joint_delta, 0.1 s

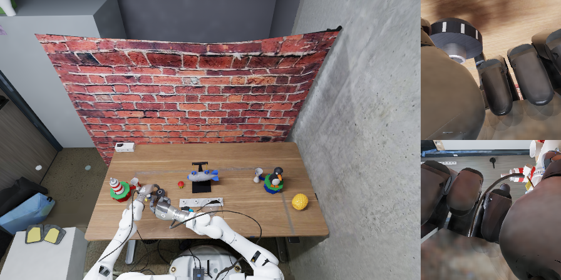R joints -39 -21 -50 -125 -125 29 7, 431 228 266, 92 27 -29, 10 -86 -50, 49, tips -71 -134 230, -66 -195 230, -30 -140 134, -6 -137 140, 10 -146 127. L joints 55 49 18 -98 27 13 -10, 580 298 40, 12 -32 -94, 92 40 -2, 58, tips -66 138 220, -68 212 220, -28 154 120, -7 157 116, 12 162 110. Camera -71 -41 1339, 65 0 -76, -2 -100 -1

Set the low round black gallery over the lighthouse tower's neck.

R500500500500500500500502t500500500i500501500m500500500l500500500 L503503496493500503498456m500500500
